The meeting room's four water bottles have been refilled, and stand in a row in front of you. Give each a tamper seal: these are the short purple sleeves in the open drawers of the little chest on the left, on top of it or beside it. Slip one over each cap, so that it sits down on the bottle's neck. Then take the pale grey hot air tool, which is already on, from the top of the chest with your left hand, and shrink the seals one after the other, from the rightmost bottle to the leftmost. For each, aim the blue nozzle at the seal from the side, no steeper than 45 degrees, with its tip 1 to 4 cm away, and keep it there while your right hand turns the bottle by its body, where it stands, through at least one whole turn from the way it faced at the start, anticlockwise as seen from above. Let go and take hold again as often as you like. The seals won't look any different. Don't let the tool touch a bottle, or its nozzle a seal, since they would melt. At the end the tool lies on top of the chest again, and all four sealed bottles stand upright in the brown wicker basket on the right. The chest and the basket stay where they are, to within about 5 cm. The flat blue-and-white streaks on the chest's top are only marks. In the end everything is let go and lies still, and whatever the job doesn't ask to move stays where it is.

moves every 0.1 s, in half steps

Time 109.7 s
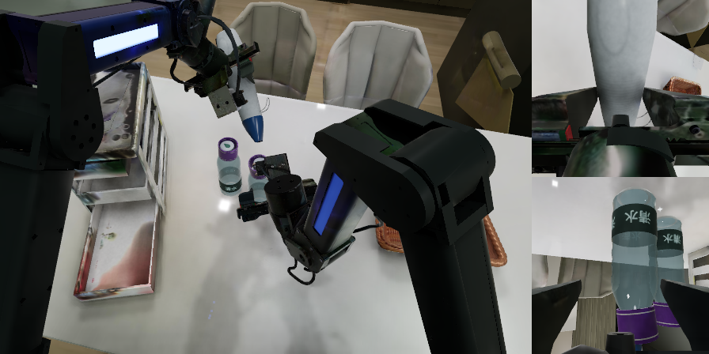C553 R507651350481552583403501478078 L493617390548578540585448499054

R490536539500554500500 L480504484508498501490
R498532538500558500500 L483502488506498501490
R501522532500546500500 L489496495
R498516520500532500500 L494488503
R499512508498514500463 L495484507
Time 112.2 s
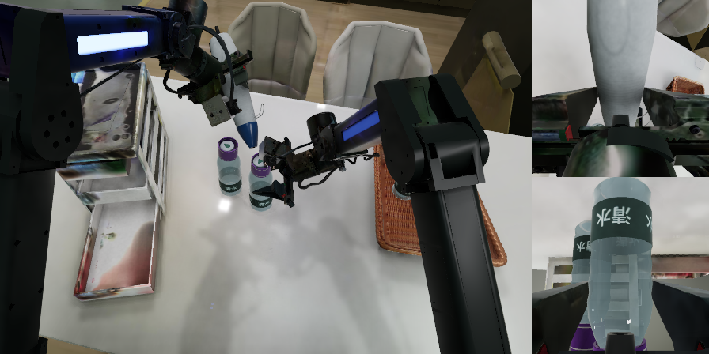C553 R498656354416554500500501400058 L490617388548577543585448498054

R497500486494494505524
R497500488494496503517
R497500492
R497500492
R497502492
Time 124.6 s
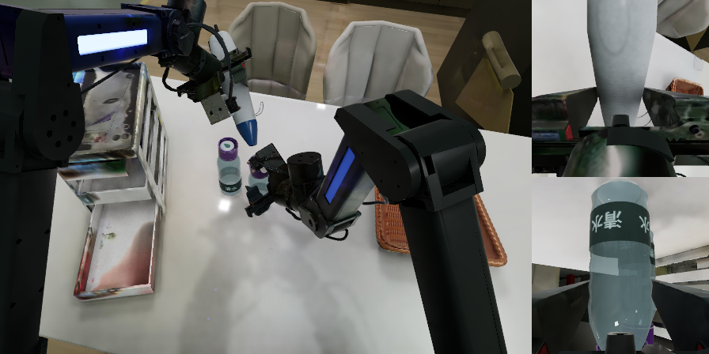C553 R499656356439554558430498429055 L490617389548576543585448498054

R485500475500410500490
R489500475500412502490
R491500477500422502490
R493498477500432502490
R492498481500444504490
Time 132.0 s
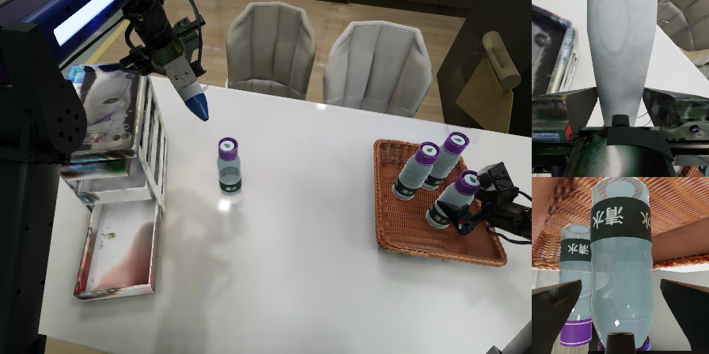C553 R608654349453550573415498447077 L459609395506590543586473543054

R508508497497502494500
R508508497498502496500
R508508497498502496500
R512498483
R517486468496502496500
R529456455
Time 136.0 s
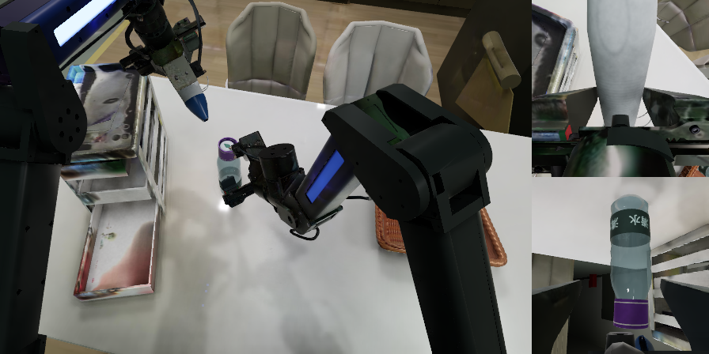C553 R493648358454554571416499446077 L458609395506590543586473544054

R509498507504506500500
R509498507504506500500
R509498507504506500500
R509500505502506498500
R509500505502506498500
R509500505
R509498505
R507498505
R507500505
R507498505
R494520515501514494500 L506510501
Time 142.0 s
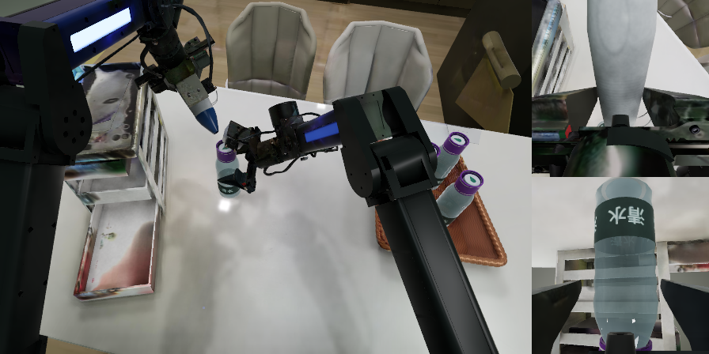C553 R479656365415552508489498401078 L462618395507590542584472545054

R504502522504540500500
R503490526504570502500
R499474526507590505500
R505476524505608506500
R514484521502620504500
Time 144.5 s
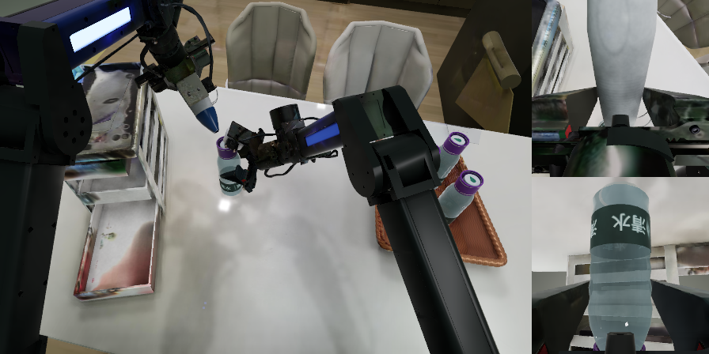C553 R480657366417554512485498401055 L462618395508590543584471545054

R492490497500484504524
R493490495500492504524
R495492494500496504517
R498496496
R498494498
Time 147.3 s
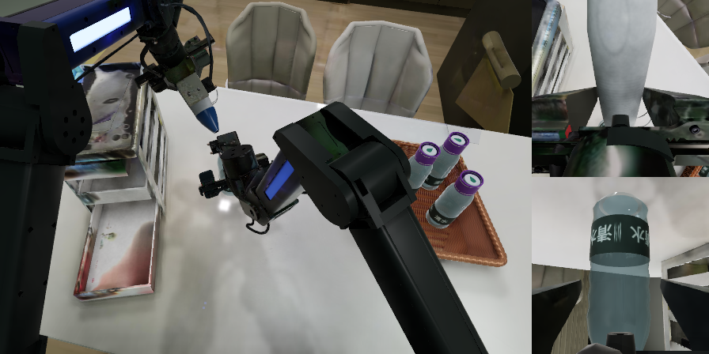C553 R482658369471554579406501465077 L462618395508590543584471545054

R509484509506568503500
R512498503502538502463
R516502500500520500463
R512500503502508500477
R506500501500504500486
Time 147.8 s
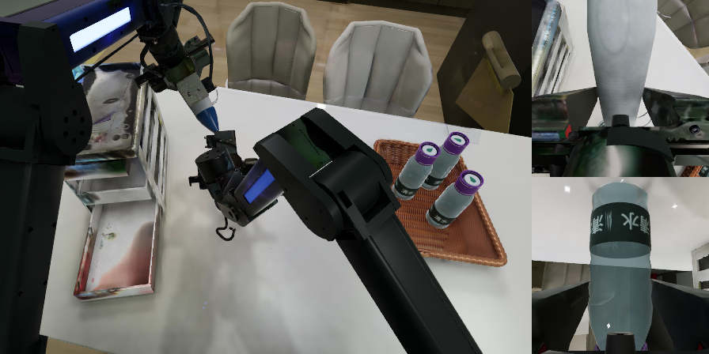C553 R483657370488553584401500486055 L462618395508590543584471545054

R492494499502474500487
R481488494502444500487
R477490488502418500490
R478492484504406498490
R480494480502402500490
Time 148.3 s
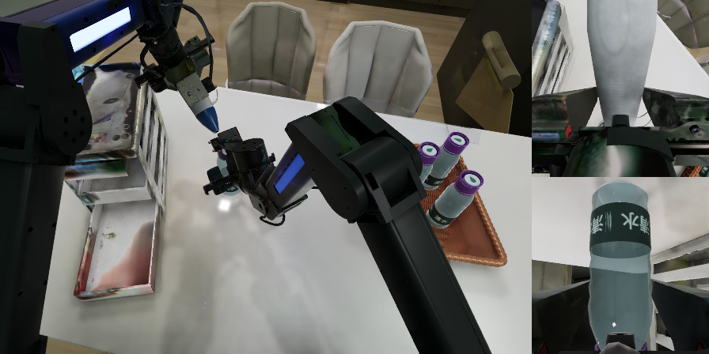C553 R481657369450553568419499441055 L462618395508590543584471545054

R483500474500400500490
R487500473498404500490
R489500473500406502490
R492498479500422502490
R492496481500434502490
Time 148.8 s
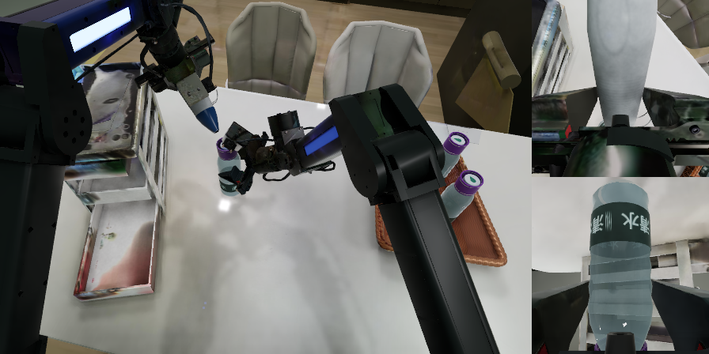C553 R480656366418554521474498404055 L462618395508590543584471545054

R493496489502456502490
R493494493502472502490
R494494497502486504524
R493494495500492504524
R496494496500496502517
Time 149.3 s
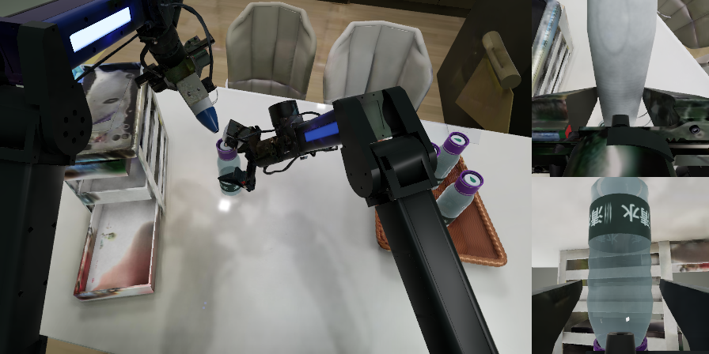C553 R479655365415552508490498401077 L462618395508590543584471545054

hold
hold
hold
hold
R503504512504520500500
R509506523504538502500
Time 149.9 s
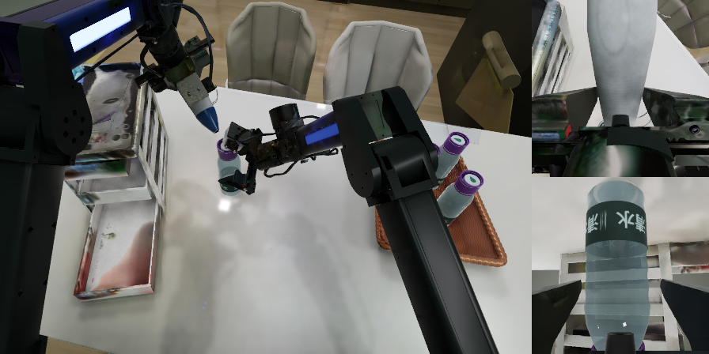C553 R480657365416553512484498401078 L462618395508590543584471545054

R512496533506570501500
R512480537506592503500
R511478531504610504500
R517484524502622504500
R520486518502622504500
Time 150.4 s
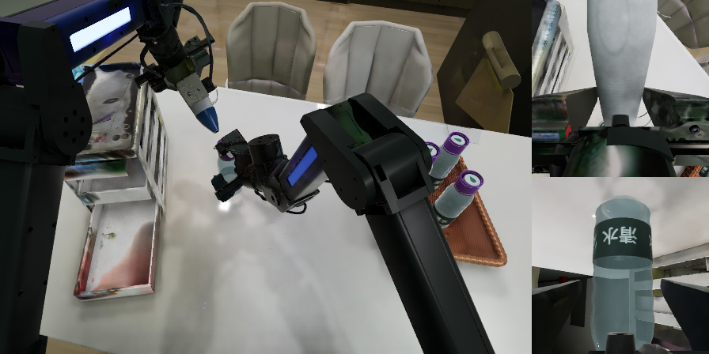C553 R482659368448556565422500437078 L462618395508590543584471545054

R522482514506618503500
R515480510507592505500
R509486507506566503500
R513498505502538502463
R516502502500520500463
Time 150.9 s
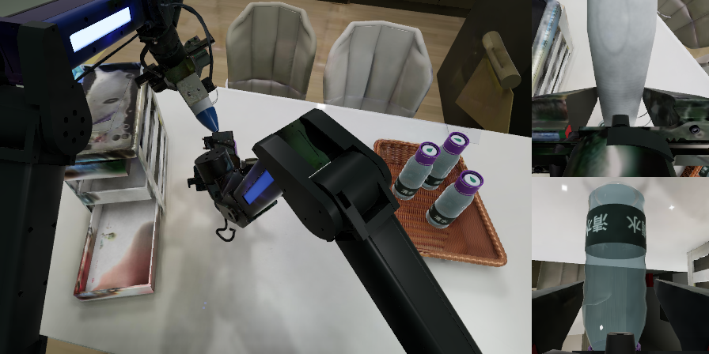C553 R483657369488553584401501485060 L462618395508590543584471545054

R512498503500508500477
R506500501500504500487
R494494497502474500487
R481486494502444502487
R477488490502418500490
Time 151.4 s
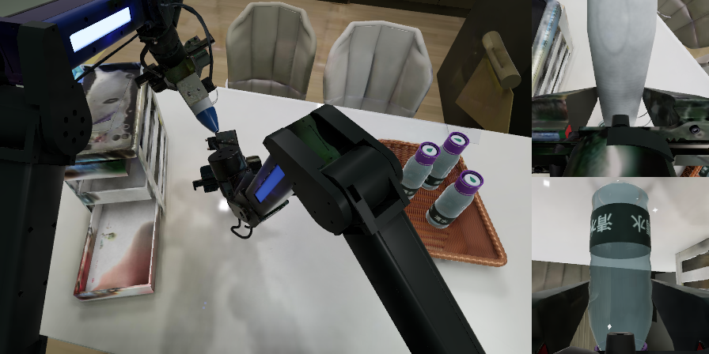C553 R482657369471553580406500466055 L462618395508590543584471545054

R478490486502406500490
R480494482502402500490
R483498476500400500490
R485498473498404500490
R489498473498406502490
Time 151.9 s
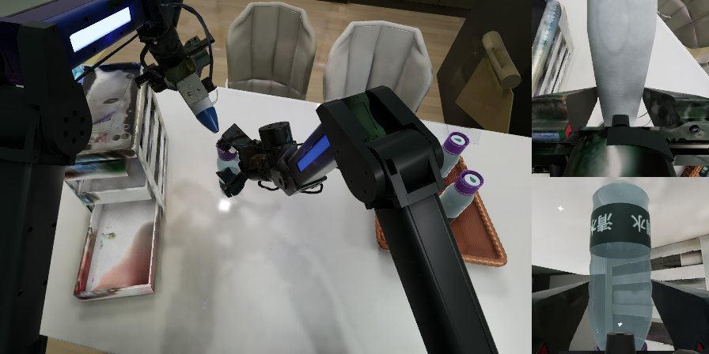C553 R480657367426554539452498412055 L462618395508590543584471545054

R492498479500420504490
R492496483500434504490
R493494489502456504490
R493494495502472502490
R493492495502484504524
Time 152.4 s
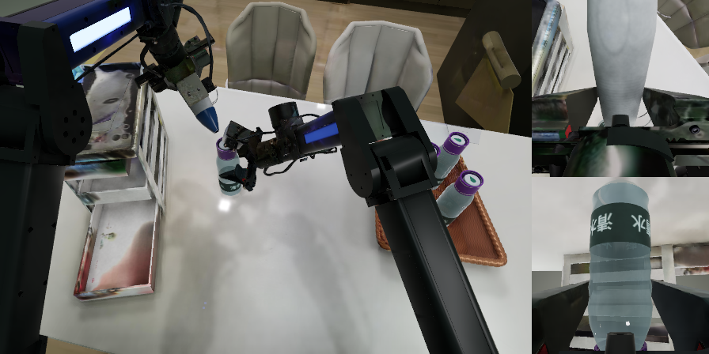C553 R479656366416554509488498401058 L462618395508590543584471545054

R495492494500492504524
R496494496500496502517
hold
hold
hold
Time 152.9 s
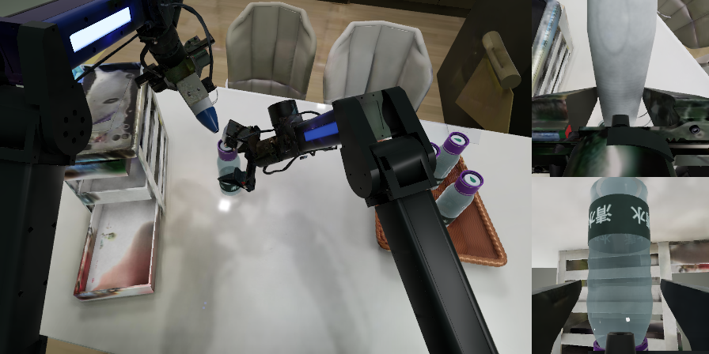C553 R479655365415553507491499400077 L462618395508590543584471545054

hold
R505502512502520502500
R511504523504538502500
R512496535506570501500
R510480539506592503500
R511478531504612504500
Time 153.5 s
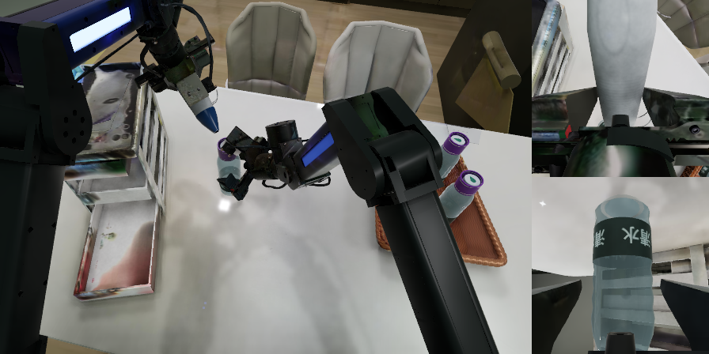C553 R482659367428555542449499414077 L462618395508590543584471545054

R519484524502622504500
R520484518502622504500
R522482514507618505500
R515480512507592505500
R509484509504568504500
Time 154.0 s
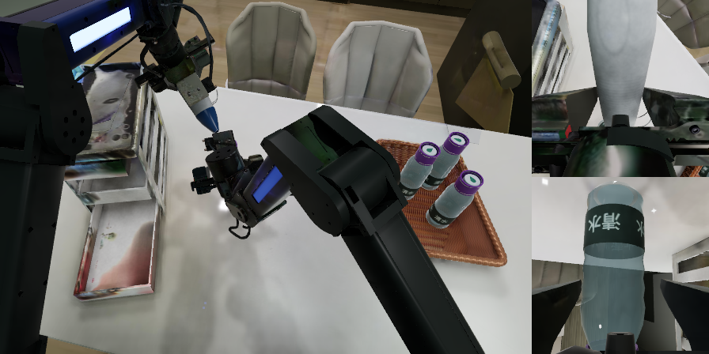C553 R481657369479553582403500475077 L462618395508590543584471545054

R515498504500538502463
R520502502502520500463
R514502502502508500477
R506502501500504500487
R494496499500474500487
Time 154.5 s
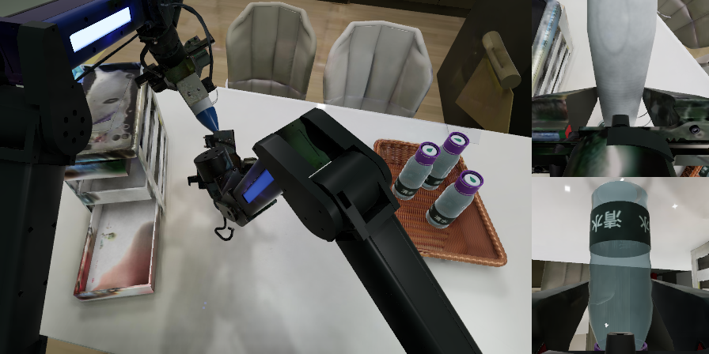C553 R483656370487553584401500484055 L462618395508590543584471545054

R481490494502444500487
R479492488502418500490
R480492486502406498490
R484496480500402500490
R489502473500402498490
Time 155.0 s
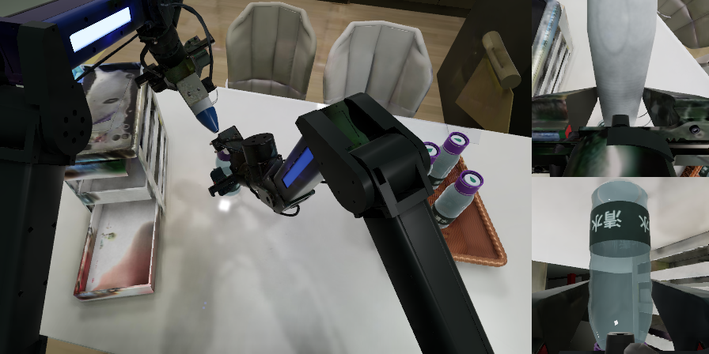C553 R480656368440554559429499429055 L462618395508590543584471545054

R491502475500404500490
R493500477498406502490
R496500478498422502490
R496498480500436502490
R493496489502456502490
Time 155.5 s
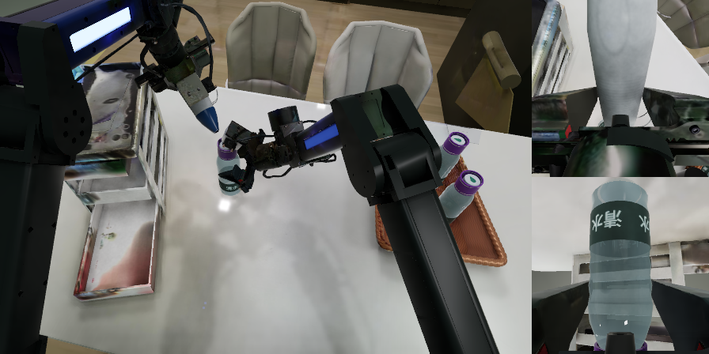C553 R480656366417553515481498402055 L462618395508590543584471545054

R495496494502472502490
R495496494500486502490
R497496494500492502490
R498496496
R498496496
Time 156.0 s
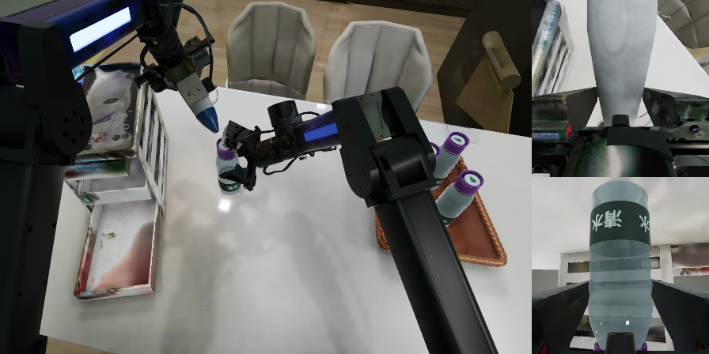C553 R479656366416554508490499401055 L462618395508590543584471545054

R498494496
R498494496
R498496496
R498496496
R498494496
R498496496
R498496496
R498496496
R498494496
R498496496 L493486495
R498496496 L487474489498498498490
R501478492 L458446484499480488490
R505464489 L434424481500464478490
R531438493500514504490 L430434481497446470490
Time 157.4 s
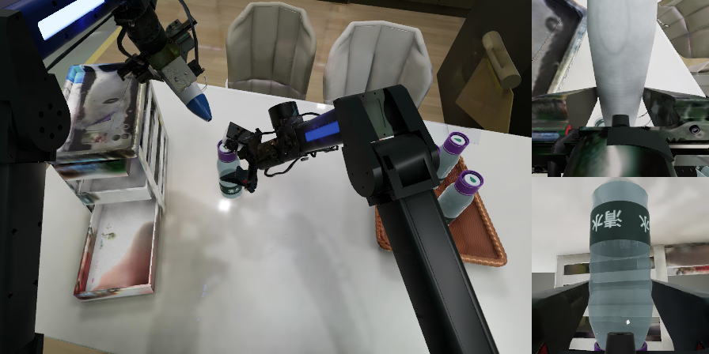C553 R481656362417555507489496401055 L454608393509589544574465557054

R557410504507530507490 L446460480491438469490
R591412520513552509490 L467486475484436467490
R616430530515568506490 L481490474484436467490
R633452522511576505490 L483488476488436467490
R638454515511578505490 L484486478489434469490
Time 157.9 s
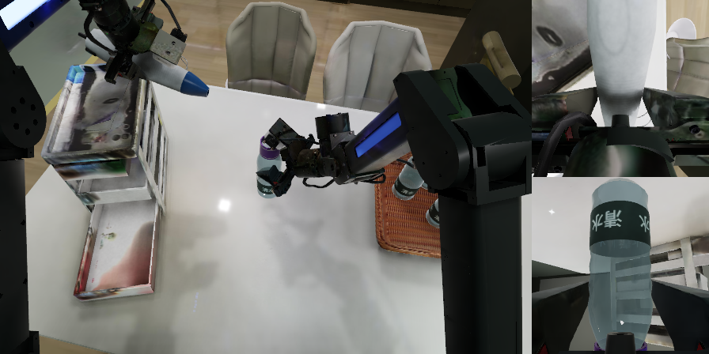C553 R507647360429556542446496416055 L446604388508591540529460587054

R636444509513576505490 L478490478489434469490
R638438509514576502490 L477496476487434471490
R639436505514576502490 L479496476487434471490
R643436501514576502490 L481494476487432471490
R645436498514578500490 L479494474487432471490
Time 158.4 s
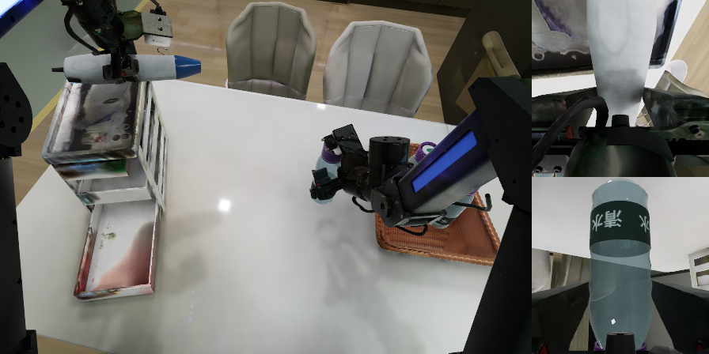C553 R539641355466558574409498459055 L441603383507594535474468591054

R646438496514578500490 L477494474487432473490
R648442494514582500490 L475494473487432473490
R650446492514584498490 L473496473487432473490
R644456489514586497490 L467496469487432475490
R641466485514588497490 L463496470487432475490
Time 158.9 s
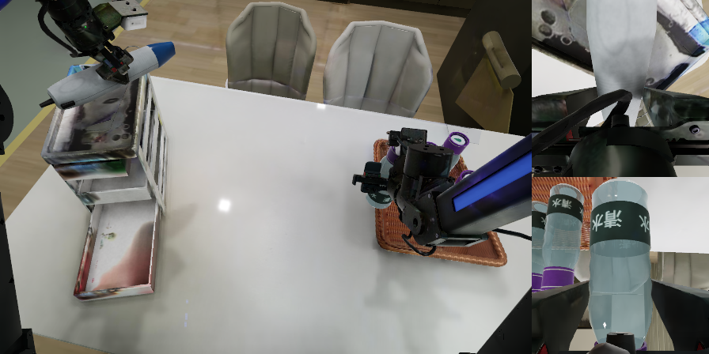C553 R571636350516558580402501519055 L433602378507595530427484567054

R631480484514588497490 L458496468487432477490
R627484486516588496490 L456496467489432477490
R606510495516572496490 L463510472492444481490
R588536499516560496490 L467524477494454485490
R553556502514536497490 L485532490497474490490
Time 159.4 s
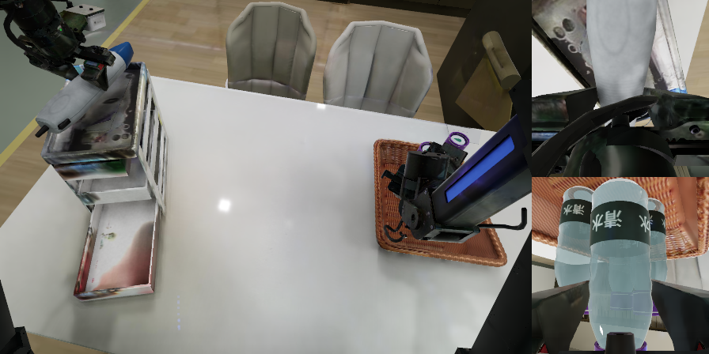C553 R593646346553557562423502564055 L423605371506597525404499529054

R529558507515520494490 L498528496497490494490
R517534506515512492490 L504512502
R514512502515510492490 L504504502
R512498499512508495490 L504502500
R507502489506506495490 L504504498
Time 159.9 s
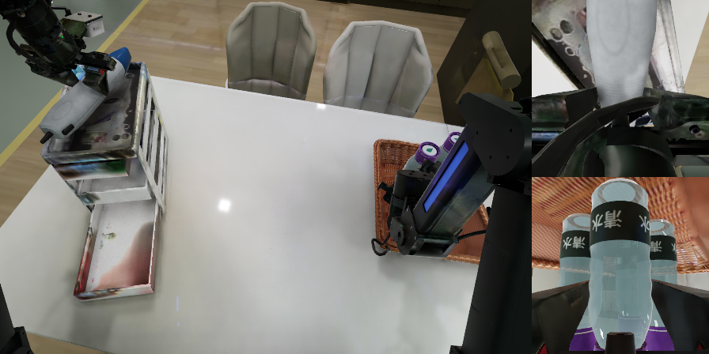C553 R595655346557553563426500567055 L423607371507597525404500526054

R507502489502506498524 L504502498
R507500489500506498524 L504502498
R507498491500506498517 L504502498
R507494493 L504502498
R508494495 L504502498
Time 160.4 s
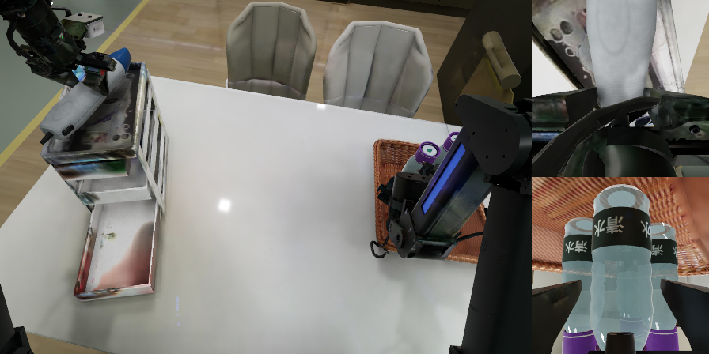C553 R594656346557553562426500568077 L423607371507597525404500526054

R508494495 L504502500
R508494495 L504502500
R507494493
R507494493
R508494495
R508494495
R508494495
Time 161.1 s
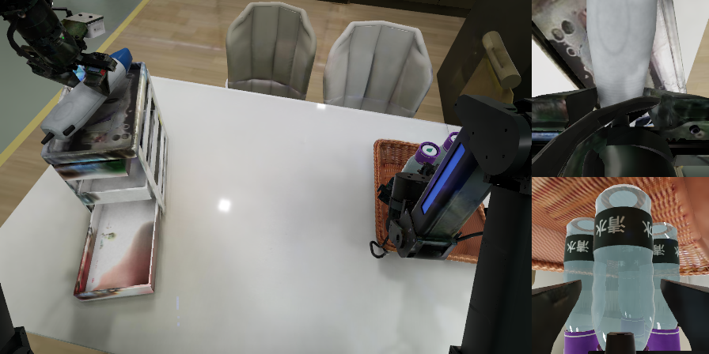C553 R595656345558553562427500568077 L424607371508597525404501526054

R506494497
R506494497
R504494498
R504494498
R506494497
R504494500
R504494500
R504494500
R504494498
R504494498
R497486488 L500504502
R490478479500504498500 L500510504502500500490
R476458462 L501516506
R464446450500506498500 L501518506
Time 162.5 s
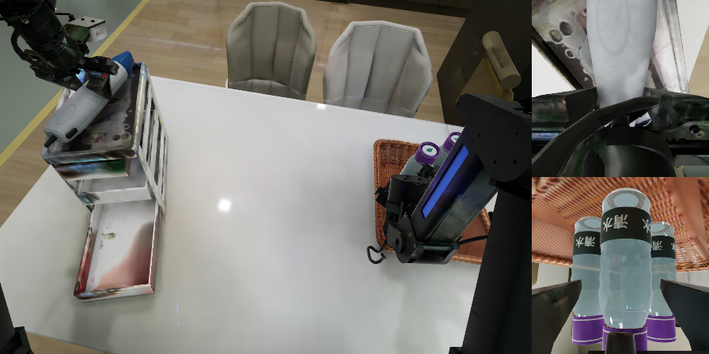C553 R591651340559553561427501569077 L424609372508596525404501527054

R451440433502508498500 L501520506
R443442420504510498500 L500528504
R436448412506510495500 L500524500
R432452409505508493500 L498516502
R444472408502504496500 L498508502500500500530
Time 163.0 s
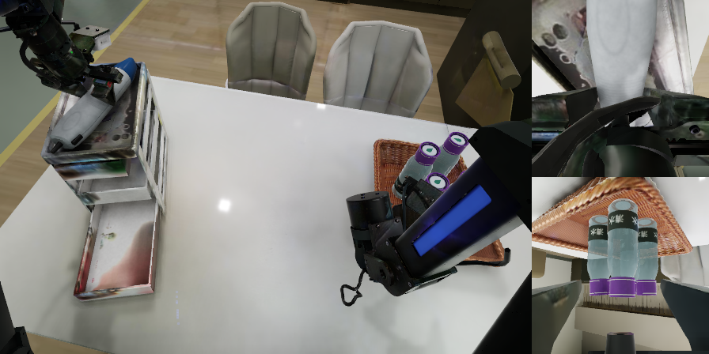C553 R573639322560551562428501569077 L424613372508596526404501527056

R458490408498502500500 L500504500500500500530
R477498434 L500504498500500500525
R486496461500502500500 L497506494498500500506
R498492482 L499496490
R503492494 L498486484494498501500
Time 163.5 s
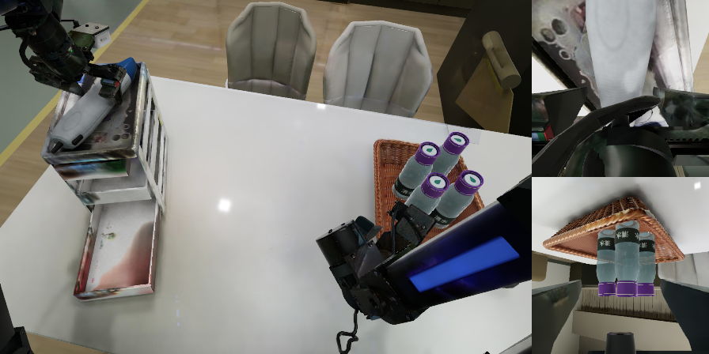C553 R567639312558553562427501568077 L424612373508596528404501527082

R508492497 L498456478492498501500
R506492499 L495434474494500501500
R506492499 L495426450
R506492499 L494428430
R506492499 L497450438
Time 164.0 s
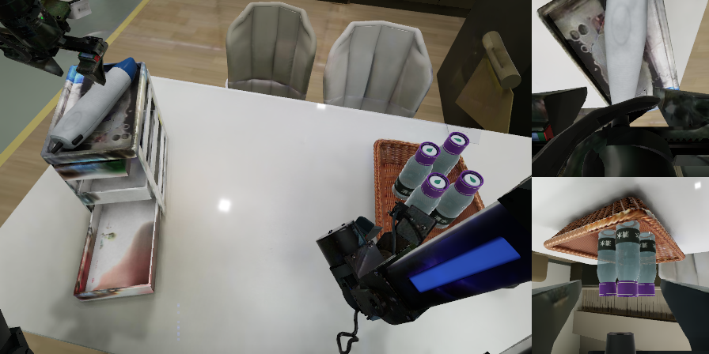C553 R567639311558553561427501568077 L424595365508595529403500526082

R506492499 L497472454494500501500
R506492499 L499498472
R506492499 L496504482
R504494500 L497508490
R502496500 L497508490
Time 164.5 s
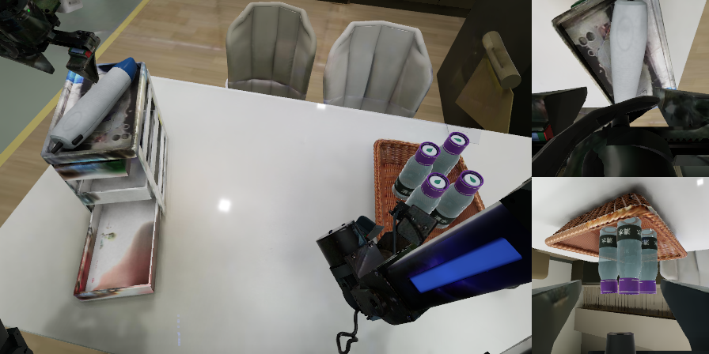C553 R568638311559552562428501569077 L424592362508596528403501526083

L497508490
L497508490
L497508490
L497508492
L498506496
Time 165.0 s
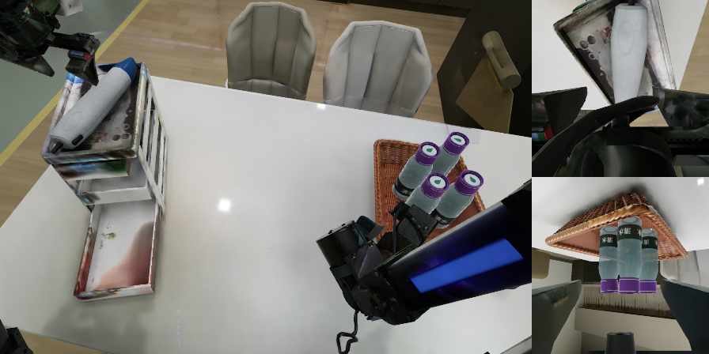C553 R568638311559552562428501569077 L424592361508596527403501526083

L498502498
hold
hold
hold
hold
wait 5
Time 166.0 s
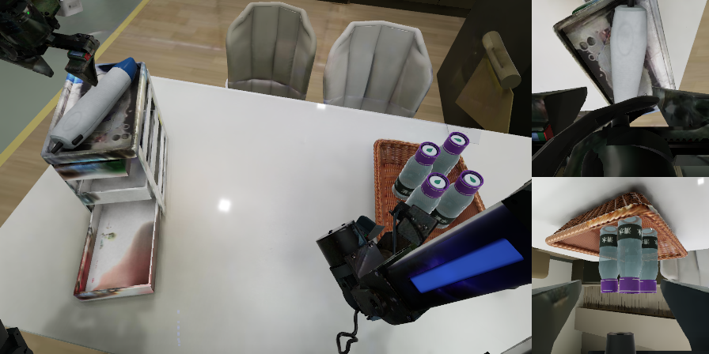C553 R568638311560552562428501569077 L424592361508596526403501526083

hold
hold
hold
hold
hold
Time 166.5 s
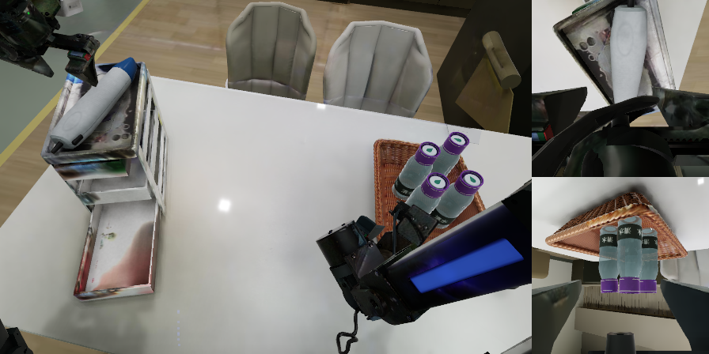C553 R568638311560552562428501569077 L424593361508596526403501526083

hold
hold
hold
hold
hold
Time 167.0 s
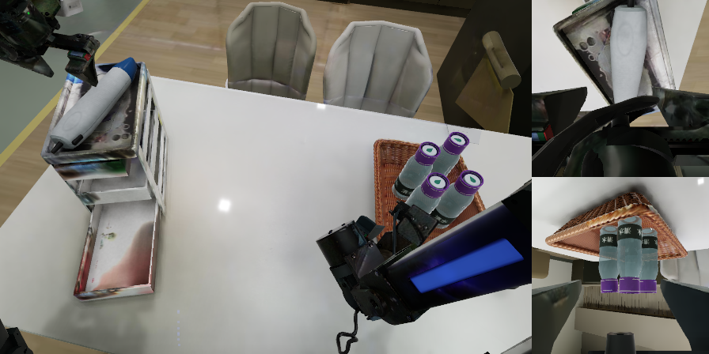C553 R568638311560552562428501569077 L424593361508596526403501526083

done
